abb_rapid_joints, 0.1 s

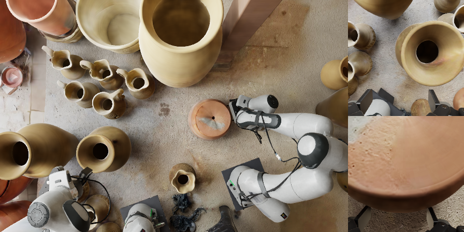R joints -67 38 35 -149 -6 168 -119, 367 -389 111, 3 40 -92, 100 -3 2, 89. L joints 31 -45 -12 -143 -10 100 -15, 321 382 558, 4 -3 -100, 63 -78 5, 89. Camera 410 -59 1612, 4 0 -100, -35 -94 -1
T_ROB_R: MoveAbsJ [-67.1,37.6,34.6,-148.6,-6.1,168.2,-118.6], vmax, fine, tool0;
T_ROB_R: g_MoveTo 89.4;
T_ROB_L: MoveAbsJ [30.7,-44.7,-11.5,-143.4,-10.4,100.1,-15.3], vmax, fine, tool0;
T_ROB_L: g_MoveTo 89.5;

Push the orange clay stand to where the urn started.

T_ROB_R: MoveAbsJ [-65.1,38.1,36.1,-150.4,-6.8,169.1,-116.1], vmax, fine, tool0;
T_ROB_R: g_MoveTo 89.6;
T_ROB_L: g_MoveTo 89.6;
